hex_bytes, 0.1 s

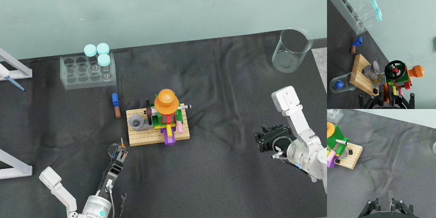R 240 909 385, -33 70 63, 88 0 47, 16. L -109 961 350, 27 19 94, 43 -90 5, 10. Camera 1083, 0 90 44, 100 0 0

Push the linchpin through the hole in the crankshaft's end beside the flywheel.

800800800800800800C7D7A18378567C27E873BFFF
